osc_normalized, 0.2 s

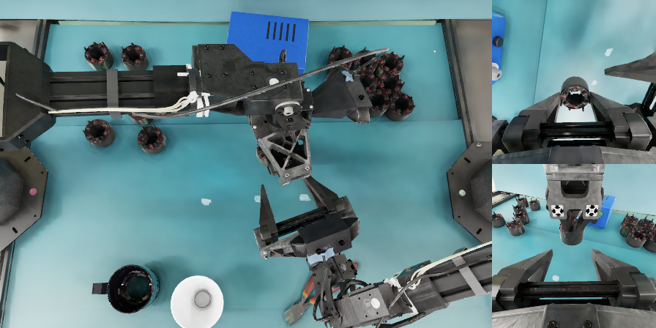R 3 -60 93, 91 33 -23, 34 -94 1, 64. L 61 -42 108, 0 -1 -100, -94 -34 0, 46. Camera -129 3 677, 28 0 -96, 0 -100 0

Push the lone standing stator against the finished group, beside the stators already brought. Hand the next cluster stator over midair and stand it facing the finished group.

[0.060, 0.020, 0.006, -0.002, -0.002, -0.007, -1.00, 0.000, 0.000, 0.000, -0.007, 0.001, 0.003, 0.39]
